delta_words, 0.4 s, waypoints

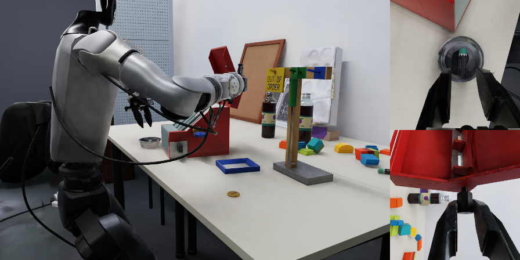R 139 38 909, 42 1 91, 2 -100 0, 18. L -171 183 1055, 35 85 -40, -75 -1 -67, 27. Camera 259, 0 19 98, 100 1 0

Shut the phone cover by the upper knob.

R left 48 up 2 near 14 tipaway 0 close 4 L right 0 open 1
